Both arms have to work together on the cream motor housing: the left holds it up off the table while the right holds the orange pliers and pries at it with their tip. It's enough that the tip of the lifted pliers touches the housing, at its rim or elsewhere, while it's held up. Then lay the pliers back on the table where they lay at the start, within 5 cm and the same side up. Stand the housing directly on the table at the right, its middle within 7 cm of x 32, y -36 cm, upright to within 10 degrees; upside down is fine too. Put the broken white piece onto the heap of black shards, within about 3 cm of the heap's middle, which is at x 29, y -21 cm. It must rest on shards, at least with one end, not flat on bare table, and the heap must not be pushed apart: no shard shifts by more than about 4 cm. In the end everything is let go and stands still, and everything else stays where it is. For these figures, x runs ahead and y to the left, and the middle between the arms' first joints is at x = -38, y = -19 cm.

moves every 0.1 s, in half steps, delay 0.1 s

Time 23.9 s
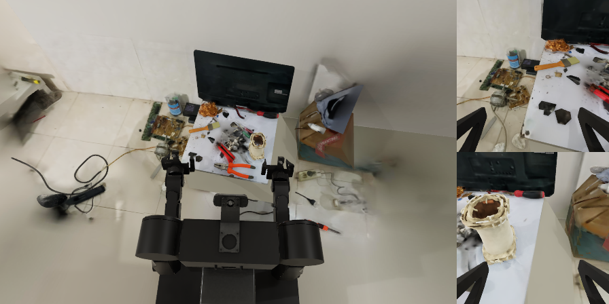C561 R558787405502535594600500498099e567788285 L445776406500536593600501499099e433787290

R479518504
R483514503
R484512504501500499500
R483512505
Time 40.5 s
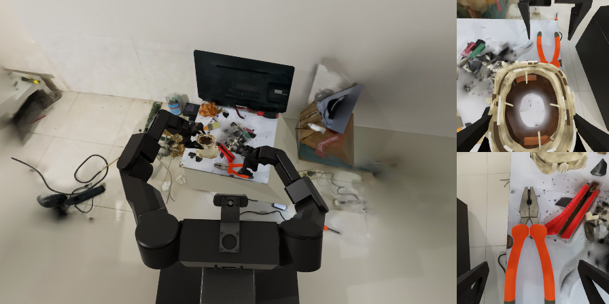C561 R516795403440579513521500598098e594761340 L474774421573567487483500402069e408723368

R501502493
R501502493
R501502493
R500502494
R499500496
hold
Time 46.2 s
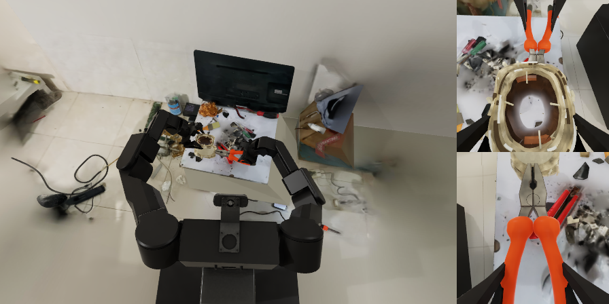C561 R515790411443581511523502597054e590757348 L472774422572568488484500401069e407723368

R479466512506496506490 L506498497
R479466512506498506490 L506498497
R477466511507498507490 L506498497
R479466510507496507490 L506498497
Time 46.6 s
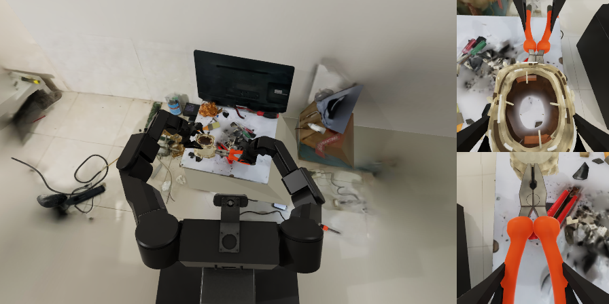C561 R515790412443582511523502597054e590757348 L472774422572568488484500401069e407723368

R479466510507496507490 L507498496
R479466510507498507490 L506498497
R490468507506498506490 L507498496
R501470504507496507490 L507498496
R516480493506496506490 L507498496
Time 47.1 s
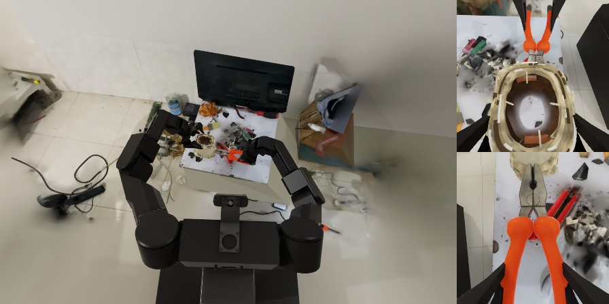C561 R515790412443581512523502597054e591757348 L472774422572568488484500401069e407723368

R530494485504498504490 L506498497
R517522469
R506548458
R503538466 L499504501
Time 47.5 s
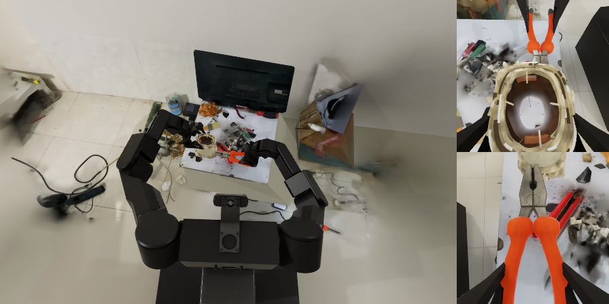C561 R516794406440579511520501598054e593759344 L474773421573567487482501402069e407723368

R497532475 L496504501
R493534484506502500490 L497504500
R495546486
R493552487
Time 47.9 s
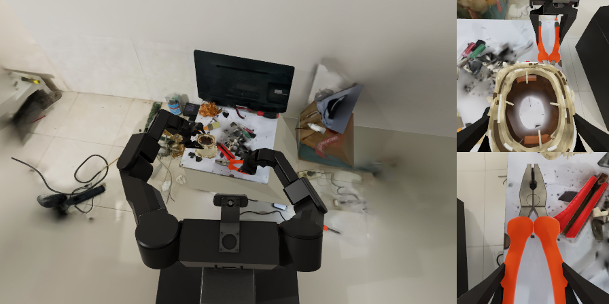C561 R514803402440579513521500598054e592763339 L474774421573567487482501402069e408723368

R499538499
R506526503
R507516501
R507510499
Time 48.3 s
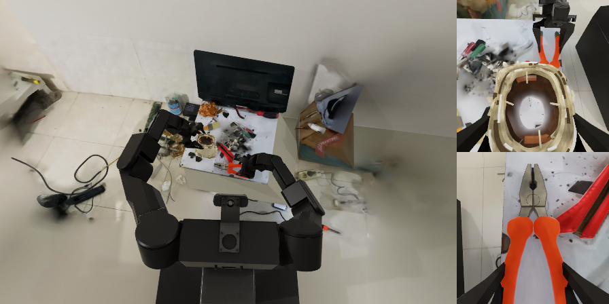C561 R514809402440579513522501598054e591765338 L474774421573567487482501402069e408723368

R504506499500500500536
R506504500500500500536
R507502499499502499531
R508502500500502497510
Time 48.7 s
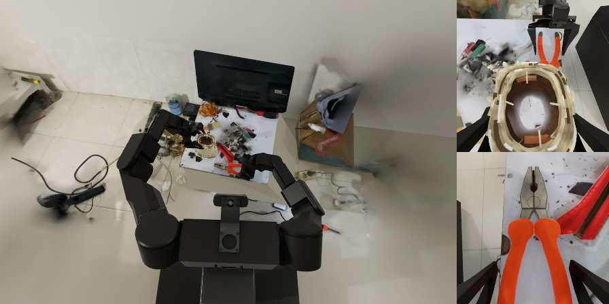C561 R513809402439578513521500598088e591765338 L474774421573567487482501402069e408723368

R507486501
R504468501
R483446514501500513511
R469432531505500523511
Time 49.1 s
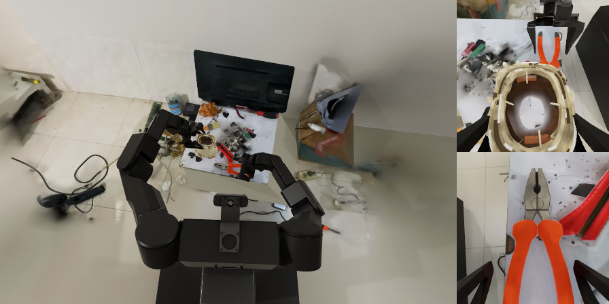C561 R512805401438578512520502598093e589765339 L474774421573567487482501402069e408723368

R450424555510500530506
R434426561509500535500
R436440560505502534500
R444448560505502531500
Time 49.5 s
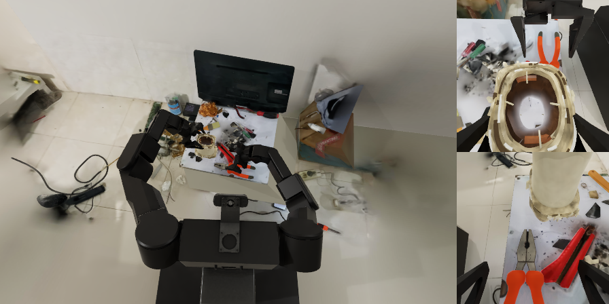C561 R497789410420558515518500598098e583763345 L474774421573567487482501402069e408723368

R464464549503502523500
R480474539500502514500
R500494523
R511502514
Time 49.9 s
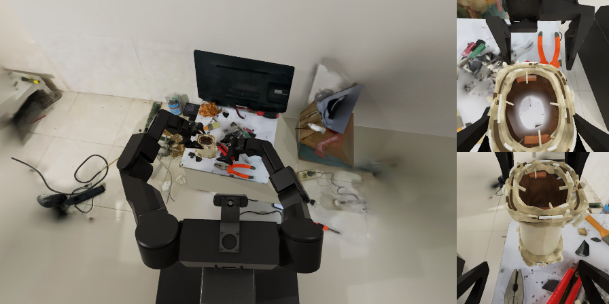C561 R490783416413547515517501599098e577761351 L474774421573567487482501402069e408723368

R513502510
R511502509
R511502509
R511500509
R510500507
R508500506
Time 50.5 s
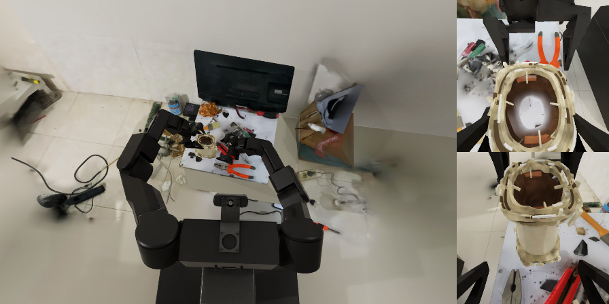C561 R490783417413547515518501598098e577761351 L474774421573567487482501402069e408723368

R504500504
R503500503
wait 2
R486500503501502504500
R469502508503502509500
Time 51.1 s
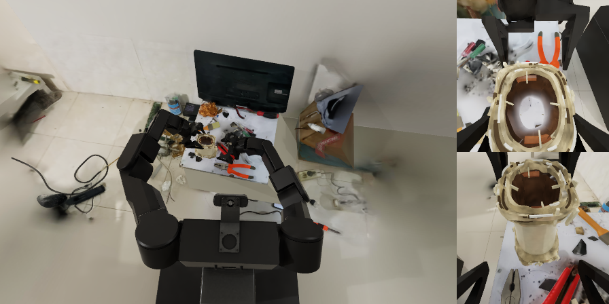C561 R490783418413546516518500598098e576761351 L474774421573567487482501402069e408723368

R450504506501500513500
R441502502500498514500
R448502501500498511500
R460506502500498508500
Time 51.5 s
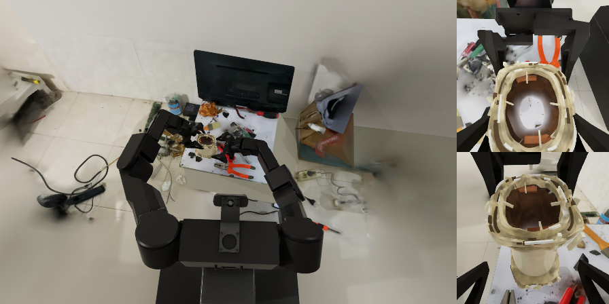C561 R482783420409537518519500598098e571761353 L474774421573567487482501402069e408723368

R466506500500498506500
R473506495
R475506491500496503500
R475506494
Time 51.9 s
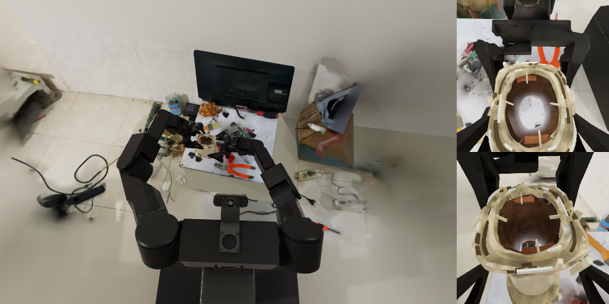C561 R478783421408533519520500598098e568760354 L474774421573567487482501402069e408723368

R475508494499498501500
R472504494500498503500
R472504494500496503500
R476506493
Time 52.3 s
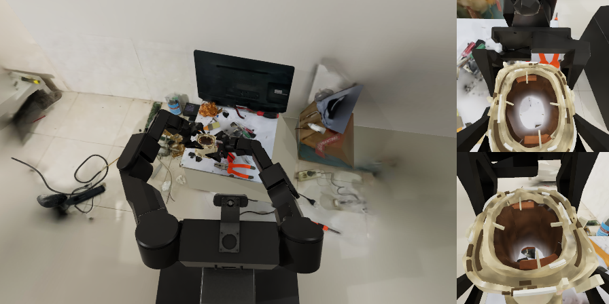C561 R475783422407531519520501598098e566760355 L474774421573567487482501402069e408723368

R482504493
R487504490
R487506490500498500460
R487504490500498500460
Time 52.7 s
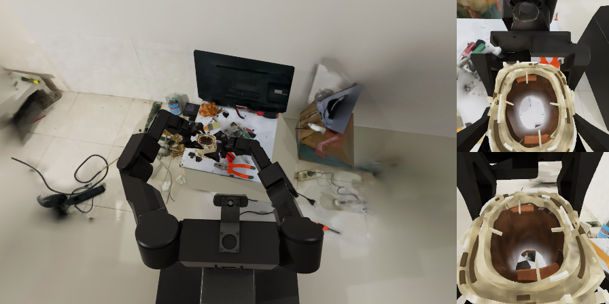C561 R475783422407531519520501598084e565760355 L474774421573567487482501402069e408723368

R487506490500496500460
R489504491500498500460
R490504493500498500460
R493500493500498500460
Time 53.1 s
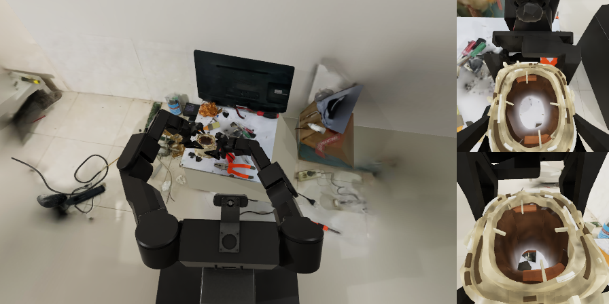C561 R474784422407531518520501598071e565760355 L473774422572568488483501401069e408723368

R494502494
R494500494
R494498497
R494498497
R496498499
R496498499
R497498497
R497500497
R496498499
R496498499 L503498500500502500532
R496498499 L503498500500502500532
L503498503501500501528
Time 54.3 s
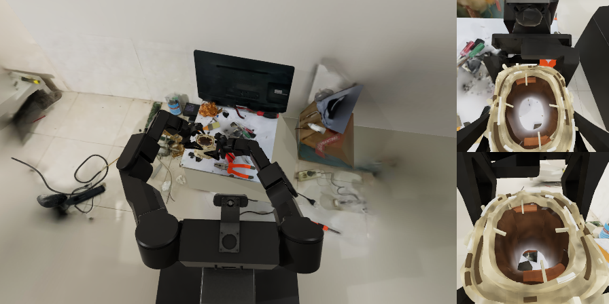C561 R472785421407532517518501598071e565760356 L474774420574566486482499402092e407723368

R508494506 L500498506501498501508
R511496506 L497496503
R510498507 L496500501
R507496504 L497500503
